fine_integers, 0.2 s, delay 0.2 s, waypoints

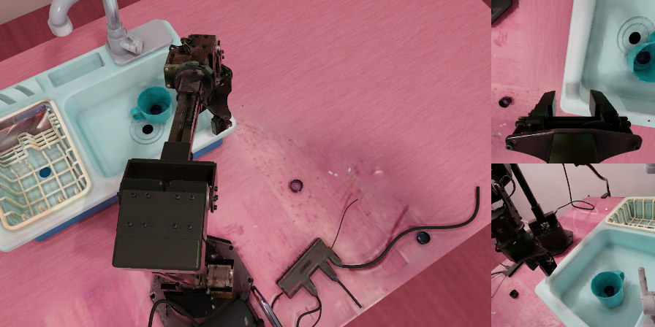R 206 -146 123, -2 2 -100, 99 13 -1, 41. Camera -123 2 723, 35 -23 -91, -55 -84 0
20625,-14587,12303,-20498,-23424,-98,4106

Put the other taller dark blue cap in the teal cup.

14838,-17975,11762,-20245,-23783,-45,4172
